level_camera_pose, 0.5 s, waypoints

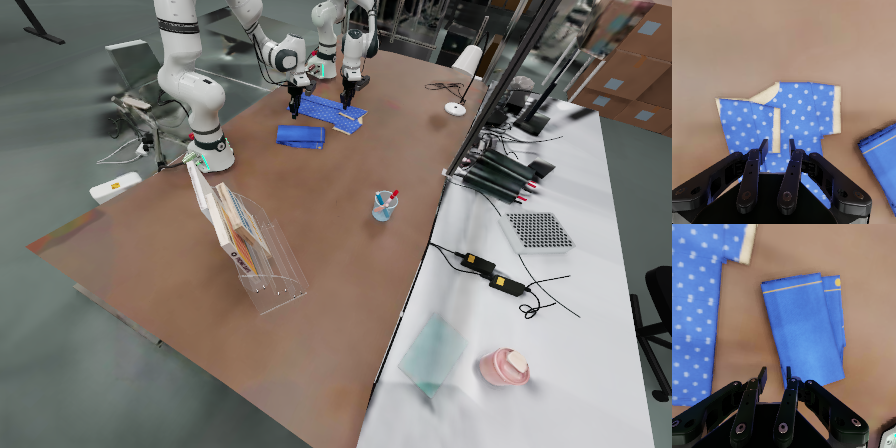R -147 797 1272, -4 99 -12, -19 -12 -97, 35. L 130 793 1399, 1 100 -2, -54 -1 -84, 35. Camera 869, 7 81 58, 100 -9 0
R463699568496599488481488403035 L533698600501600498446499416035

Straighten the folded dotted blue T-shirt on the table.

R462697566496599487480486403035 L532697603500600500445500416035
